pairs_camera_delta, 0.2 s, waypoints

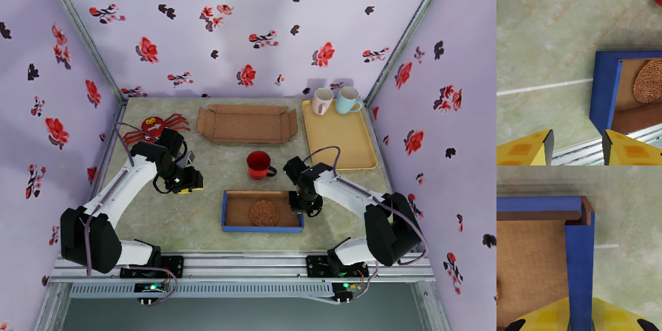R 183 157 958, 0 53 85, 100 2 -1, 8. L -176 73 893, 40 44 81, 92 -24 -32, 34. Camera 949, 1 -51 -86

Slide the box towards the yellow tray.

R: position x=+39 y=-1 z=-11 rotation rx=+1.0 ry=-2.3 rz=-2.0 grip=-7 | L: position x=+1 y=+3 z=+2 rotation rx=-0.8 ry=+0.2 rz=-0.1 grip=+1
